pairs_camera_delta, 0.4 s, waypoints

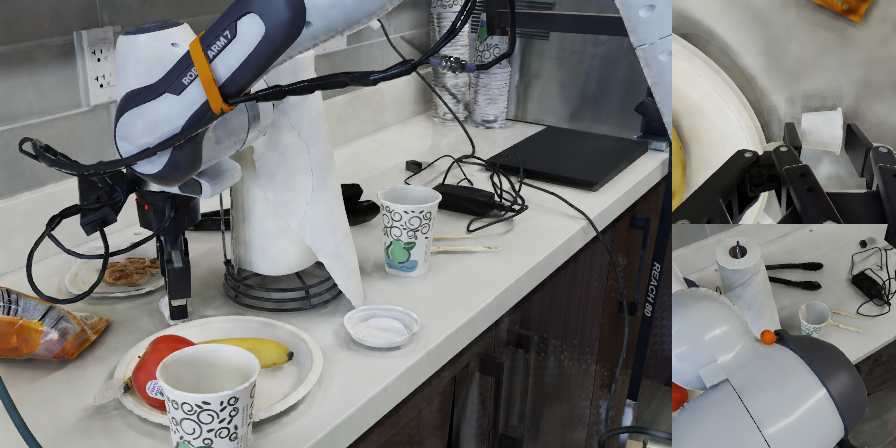R -199 98 1043, -2 89 45, -29 -43 85, 42. Camera 499, 0 -93 -36

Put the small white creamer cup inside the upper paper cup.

position x=-1 y=+1 z=+2 rotation rx=+0.2 ry=-0.1 rz=+0.2 grip=-1
